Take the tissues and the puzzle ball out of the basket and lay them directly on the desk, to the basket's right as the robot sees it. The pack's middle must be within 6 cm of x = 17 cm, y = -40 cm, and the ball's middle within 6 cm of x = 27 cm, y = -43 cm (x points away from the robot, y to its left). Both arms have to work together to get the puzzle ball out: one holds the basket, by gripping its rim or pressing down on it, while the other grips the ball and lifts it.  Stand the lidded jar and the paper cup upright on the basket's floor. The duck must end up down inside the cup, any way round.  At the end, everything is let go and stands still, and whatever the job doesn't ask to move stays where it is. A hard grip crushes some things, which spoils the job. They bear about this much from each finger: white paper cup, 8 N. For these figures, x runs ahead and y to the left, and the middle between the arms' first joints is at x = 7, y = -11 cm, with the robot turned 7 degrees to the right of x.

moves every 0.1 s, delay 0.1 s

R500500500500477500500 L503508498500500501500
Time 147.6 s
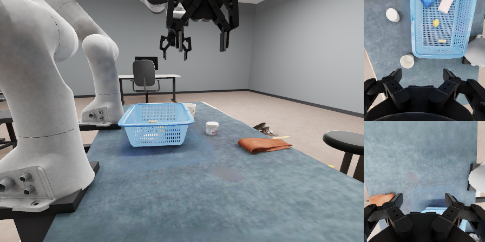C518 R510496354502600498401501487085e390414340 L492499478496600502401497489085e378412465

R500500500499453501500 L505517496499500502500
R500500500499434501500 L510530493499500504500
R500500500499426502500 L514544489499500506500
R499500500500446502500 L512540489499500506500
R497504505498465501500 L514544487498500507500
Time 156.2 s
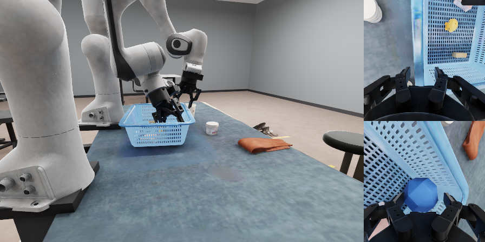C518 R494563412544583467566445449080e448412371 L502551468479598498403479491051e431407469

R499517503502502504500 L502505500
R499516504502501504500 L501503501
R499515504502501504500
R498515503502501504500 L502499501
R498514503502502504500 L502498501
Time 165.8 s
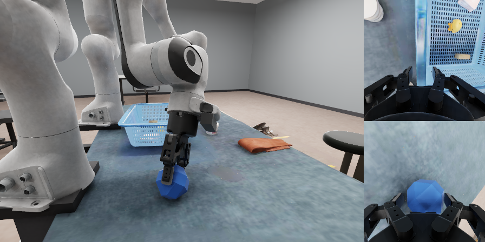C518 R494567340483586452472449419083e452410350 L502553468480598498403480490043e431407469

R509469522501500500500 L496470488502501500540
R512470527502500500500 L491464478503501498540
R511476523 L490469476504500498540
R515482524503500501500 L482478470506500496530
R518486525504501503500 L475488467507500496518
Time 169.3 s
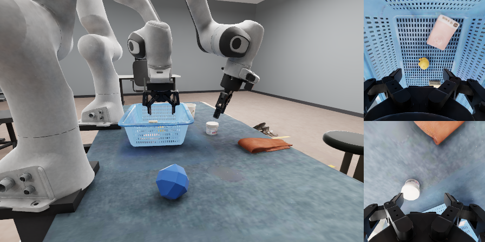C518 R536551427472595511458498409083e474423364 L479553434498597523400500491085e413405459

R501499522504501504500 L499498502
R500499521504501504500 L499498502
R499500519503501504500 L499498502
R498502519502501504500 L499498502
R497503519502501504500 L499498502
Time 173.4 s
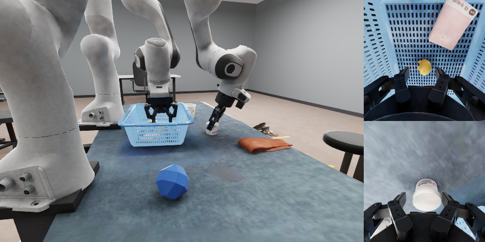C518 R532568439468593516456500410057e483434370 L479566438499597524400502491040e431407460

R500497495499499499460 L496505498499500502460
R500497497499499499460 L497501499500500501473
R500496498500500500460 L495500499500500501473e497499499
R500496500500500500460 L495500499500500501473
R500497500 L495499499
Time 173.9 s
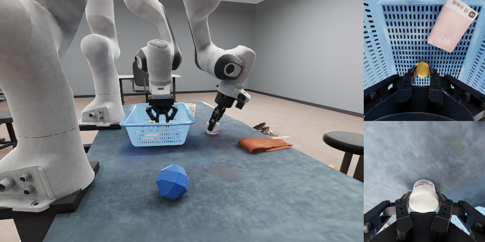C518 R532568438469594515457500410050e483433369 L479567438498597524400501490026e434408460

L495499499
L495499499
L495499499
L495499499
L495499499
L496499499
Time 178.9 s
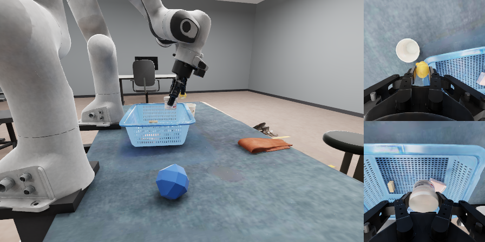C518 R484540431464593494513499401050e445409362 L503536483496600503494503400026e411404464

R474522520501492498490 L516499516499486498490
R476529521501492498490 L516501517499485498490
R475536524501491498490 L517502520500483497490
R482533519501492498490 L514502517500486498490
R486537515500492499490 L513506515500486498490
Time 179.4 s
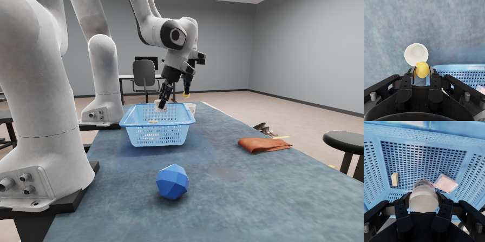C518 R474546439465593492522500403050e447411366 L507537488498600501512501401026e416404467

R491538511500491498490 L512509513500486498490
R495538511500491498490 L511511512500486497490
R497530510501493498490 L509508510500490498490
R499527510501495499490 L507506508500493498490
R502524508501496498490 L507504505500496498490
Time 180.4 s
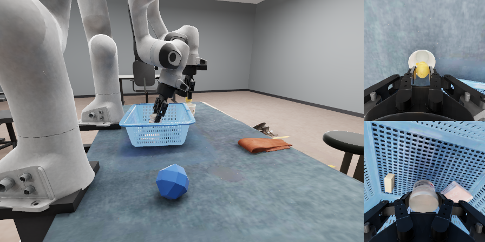C518 R470562441466593488532500405050e459417373 L509545492499600499525499403026e425405471

R504517507501498498490 L505495503
R504516507501498498490 L505495504
R504513507501498498490 L504495503
R504511507501498497490 L502496501
R504509507501498497490 L501498500
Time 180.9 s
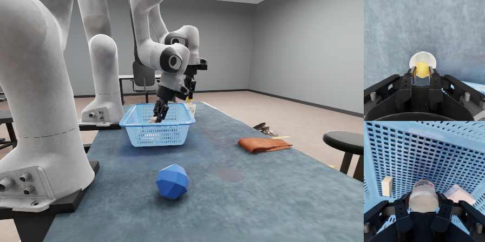C518 R470564441465593488532500405050e461419374 L511544493500600499527499404026e425405471

R504507507501498497490 L500498498
R503507507501499497490 L499499498
R504507507501499498490
R502506506
R501505504 L499499501
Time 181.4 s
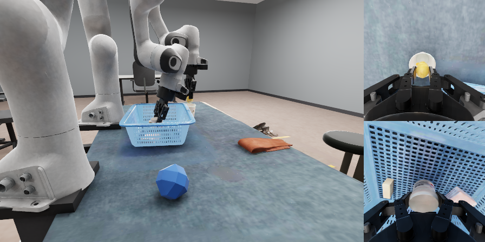C518 R471565442467594488533500405050e462419375 L511544492500600499527499404026e425405471

R501503502 L499499501
L499499501
hold
hold
hold
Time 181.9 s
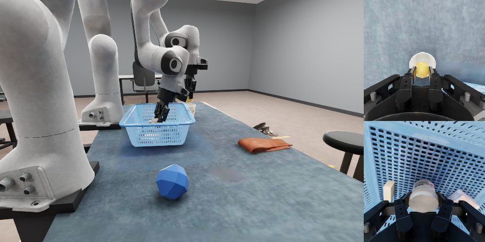C518 R471567443467594489533500405050e463420375 L511544493500600500527499404026e425405471

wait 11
L498500500
R500498499500500499515 L499505500
R500499499500500499515 L499511500
R501493500500500500515 L500516500
R503488500500500500509 L501521500
R505479501 L502525500
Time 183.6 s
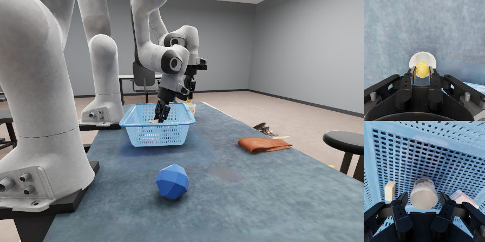C518 R472565443468594489533500406065e461419375 L510545493501600500527499404026e425405471

R507471501 L504527500
R506471494499495502521 L505526501
R504473488499491503521 L505524501
R500481483499483504518 L505520502
R498489481499478505500 L505515502
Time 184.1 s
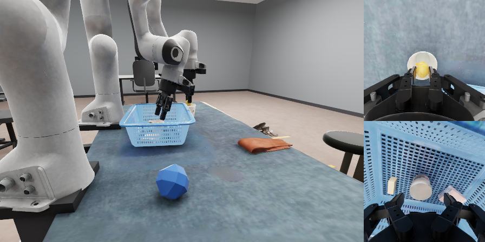C518 R474556441470594485540498408085e457416372 L509550492501600500526499404026e429406473

R497495480499475505500 L506512502500500501514
R497499479499473504500 L506510502
R497500479498472504500 L506510502
R497500478498472504500 L506510502501500501496
R497500477498472504500 L506503502500499501490
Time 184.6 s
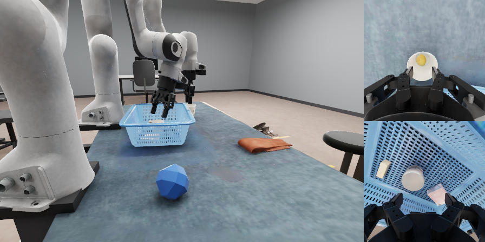C518 R473555435474593474566498425085e454415371 L509551492501600500526500403040e430406473

R497499477498472504500 L506494501500499501490
R497500476498472503500 L505484501
R497500477498473503500 L503478501
R497500481499479503500 L500478500
R497500481499480503500 L497479499500500501540
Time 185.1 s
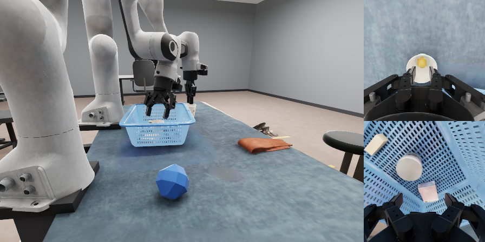C518 R472555429481592464586498450085e453414371 L512550493501600500526500404030e431407474

R498500482499481503500 L496480499500500501540
R498500482499481503500 L494482498499500501540
R498500485499486502500 L495485498499500501540
R498502487499491502500 L495487498499500501530
R498503487499494501500 L495488497499500501519
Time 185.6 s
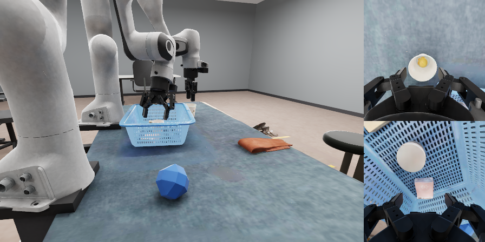C518 R472555425486591461594499465085e451413370 L512548493501600501526501404078e429406473

R498505487500496502500 L495488497499500501507
R498505487500496502500 L495488497
R499504490501497502500 L497489497
R501503493501497501500 L498492497
R502503495501497501500 L498496497
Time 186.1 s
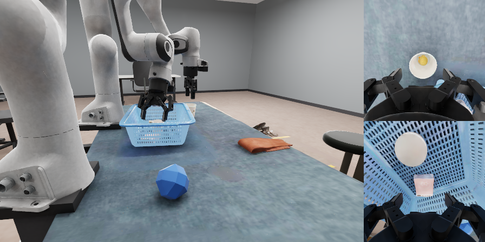C518 R471556422487590459594499466085e450413370 L511545493500600500527501404085e427406472

R502502497502497501500 L498500497
R502503497502497501500 L498503497
R501503497502497501500 L498504497
R501502497 L499503497
R501501497 L500503498
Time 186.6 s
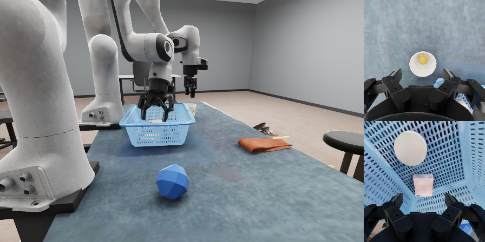C518 R471556421487591460595500468085e450412369 L511544493499600500526500404085e425405471

L501502499
L502501500
L502501501
L502501501
L502501501
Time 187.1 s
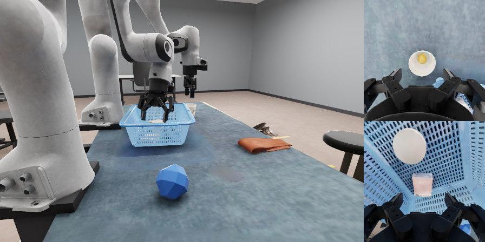C518 R471556421487591460595500469085e449412369 L510545493499600500526500403085e425405471

L502501501
hold
hold
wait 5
R498508499500501500492 L500510501
R496515497500501500492 L501519502
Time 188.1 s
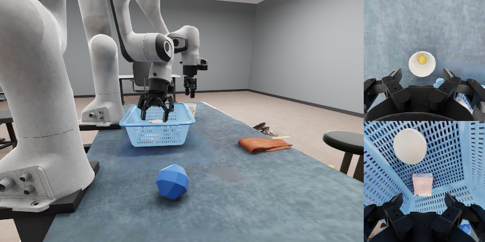C518 R471556421487591460595500469084e450412369 L511545493500600500526500403085e427406472

R495525493499501500493 L501524502
R494534490 L501527503
R493537489 L501522504
R492538491499502502500 L501516505
R492533494499502502500 L501515505
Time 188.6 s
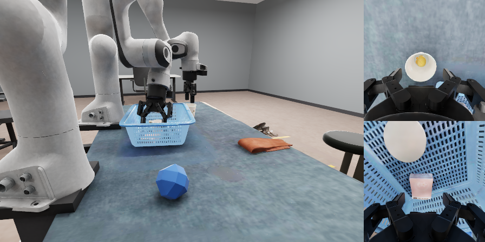C518 R470564416489591460596499471077e453414370 L510553492500600498527498404085e432407474

R493528496 L502516506
R495520500 L502512506
R496514502 L502514505
R497509503 L502514505
R497508504 L502514505
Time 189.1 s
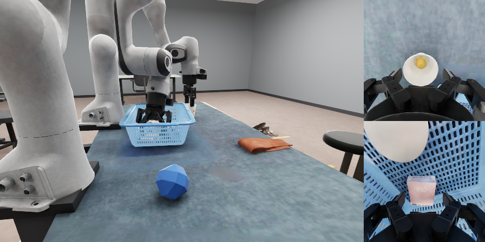C518 R469569415487591460595500470077e458416372 L510557492500600498526498404085e436408476

R497507504 L503514505
R497507504 L503512505
R498506503 L503511505
R500504503 L504510505
R502502503 L504510505
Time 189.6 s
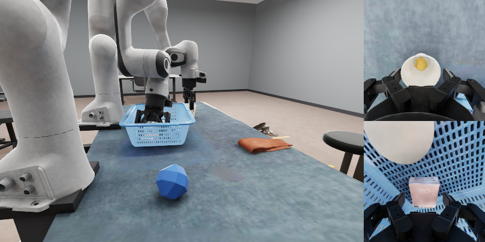C518 R468571415488590459595499469077e458417373 L510561492500600499526499404085e440410478

R503500503 L505508504
R502499502 L505506504
R501498501 L505503504
L506502504
R500498498 L506501504
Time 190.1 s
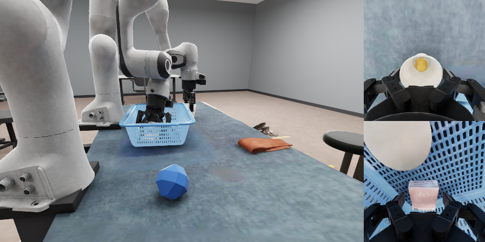C518 R469571416487591460595500469077e459418374 L510563493500600499526499404085e441411479

R499498498 L505501503
R499498498500500500460 L503501502501500500481
R499498498500500500460 L501501501500500501481
R499498498500500500460 L500501500500500500482
R499498498500500500460
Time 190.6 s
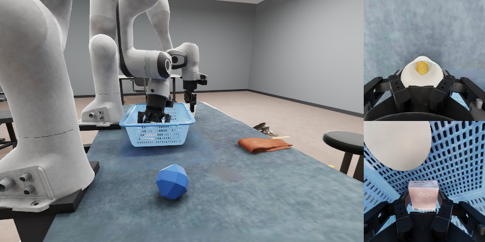C518 R469571416487591460595500469048e459418374 L511563493500600500527500404066e442411480

R499499498500500500460
R499499498500500500460
R499499498500500500460
R499499498
R499499498
R499499498
R499499498
R500499498
R500499498
R500499498
R500499498
R500499498
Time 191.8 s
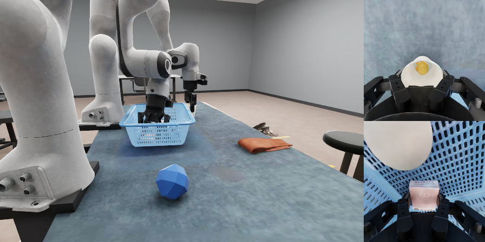C518 R469571416487591460595500469048e459418373 L511563493500600500527500404066e442411480

hold
hold
hold
R501499502
R501499502
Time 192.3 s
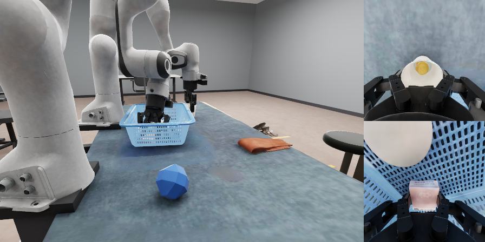C518 R469570415487591460595499469048e459417373 L511563493500600500527500404066e442411480

R501499502
R501499502
R501500502
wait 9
R500490501 L500491500
R500479501 L500484500
R500461500499505501490 L500471500
R501446498498509501490 L499459500
R502431491497516501490 L499445499
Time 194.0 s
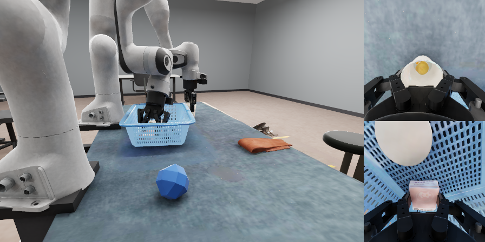C518 R468564417482591462593503464048e452414370 L511560493500600500527500404066e438410477

R503423486496520500490 L498434499
R504426470496524500490 L494426491
R503432457496525501490 L491421482
R501454447496523501490 L488433470
R499475441497521501490 L485446460
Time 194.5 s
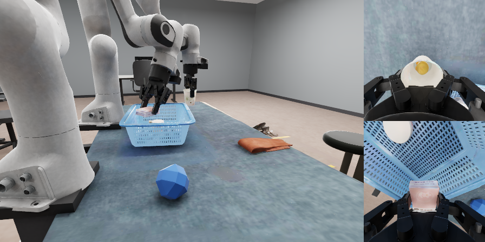C518 R469539410469589466579504438048e432407360 L511538491500600501527501404066e421405469

R496491439497519501490 L483460454
R494499454497514502490 L485475464
R493503456497513502490 L484486463
R493505457498514503490 L483492460
R494507453498517503490 L482496453
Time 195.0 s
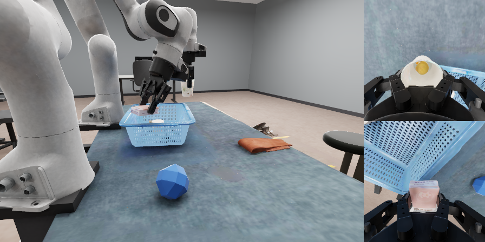C518 R469538393462587470565503424048e420406354 L506529478501600501525501403066e406405461

R495506461498514502490 L485495460
R496507460498514502490 L484496459
R496508460499515501490 L483497458
R496510455499516501490 L482499454
R497508462499514500490 L485498462
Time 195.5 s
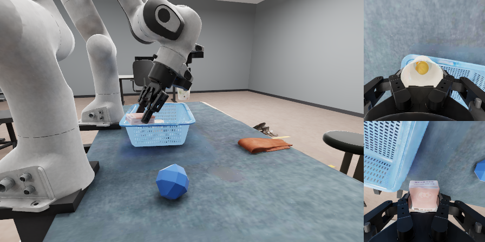C518 R468541379453585477549503413048e419406353 L501531464500600501525501403066e401405459

R497511461498514501490 L485499461
R498513460498514500490 L485500459
R498516455497515501490 L484502454
R498514461497512501490 L487500462
R498518461497512501490 L487503462
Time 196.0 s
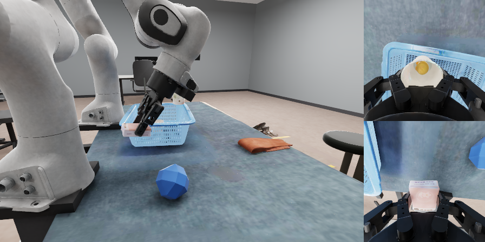C518 R468546366448584486532504405048e421406352 L495533449499600501525501403066e397406458

R498523463497513502490 L488506461
R498529461496515503490 L486509457
R497525469497512504490 L489507465
R497530474497512505490 L490514465
R497535478496513505490 L491520464
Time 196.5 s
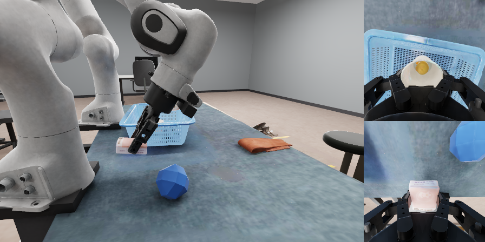C518 R468552355447584494516503401048e427406350 L490537438500600502525502403066e397406457

R498536480496512504490 L491524464498498500500
R496539483496510505490 L491533463497498502500
R496539486497508505490 L492539465497498502500
R496531490497505504490 L495534471496498503500
R498526493497503504490 L496534477497499503500
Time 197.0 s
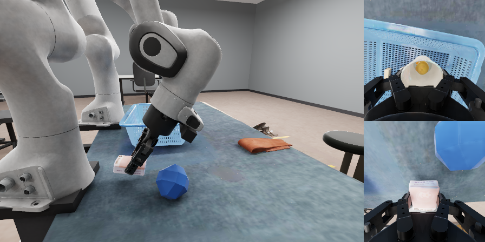C518 R467563350445584499505503400048e442407348 L487546429502600502526502403066e404406456

R500521495497502504490 L499531483497499503500
R502517496497501503490 L502528487498499502500
R503513496497501503490 L503526489
R503510495497501503490 L503523491
R503508495497501502490 L503520491498498502500
